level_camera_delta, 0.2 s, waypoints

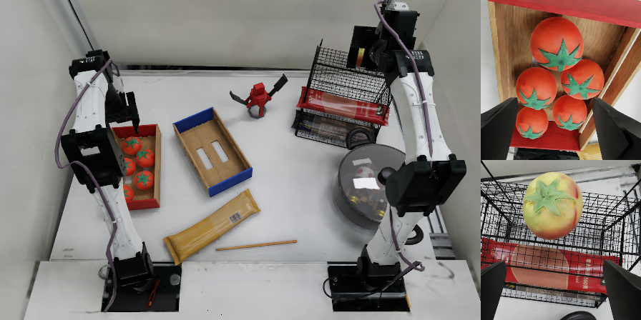R 356 639 677, 13 53 83, 99 -2 -15, 87. L -351 831 566, -2 100 9, 96 -1 29, 69. Camera 951, 1 87 49, 100 -1 0

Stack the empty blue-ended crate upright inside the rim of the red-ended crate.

R501487504505501502501 L500500500500500500499
